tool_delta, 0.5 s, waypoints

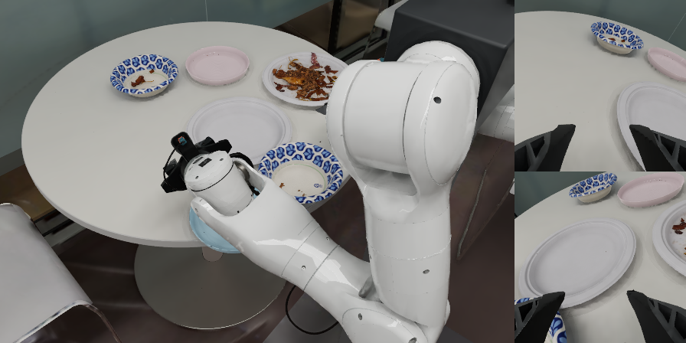R 152 655 848, -82 47 32, 50 32 80, 50. L -149 653 691, -38 47 80, 79 -29 55, 43. Camera 764, 0 71 70, 100 0 0

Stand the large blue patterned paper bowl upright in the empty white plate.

R453483479512471514489 L475520556487477491489
